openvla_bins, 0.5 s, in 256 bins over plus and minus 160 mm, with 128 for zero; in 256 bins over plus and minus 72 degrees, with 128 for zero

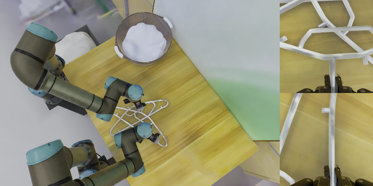R 29 262 1214, 2 28 96, -54 81 -22, 9. L -42 39 1230, -7 15 99, -90 43 -13, 10. Camera 1276, -1 -23 -97

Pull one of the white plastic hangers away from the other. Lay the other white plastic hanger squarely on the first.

153 153 119 131 127 128 0 105 103 123 135 124 129 0
